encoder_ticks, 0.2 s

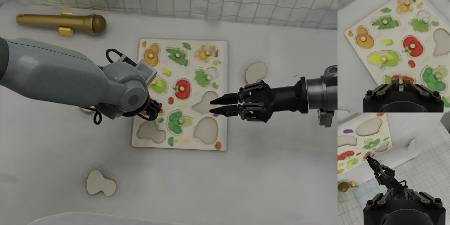R joints 17 40 -100 68 -88 -16 69, 421 -100 178, -13 95 -27, -90 0 43, 25. L joints -28 -72 108 -90 -126 17 -28, 464 45 18, 26 -16 -95, -54 -84 -1, 11. Camera 105 -37 1086, 31 4 -95, 12 -99 0
2245,2508,913,2824,1051,1860,2838,25,1730,1234,3281,1028,615,2236,1728,11

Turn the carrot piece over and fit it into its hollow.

2245,2508,913,2824,1051,1860,2838,24,1731,1236,3279,1028,616,2237,1727,9
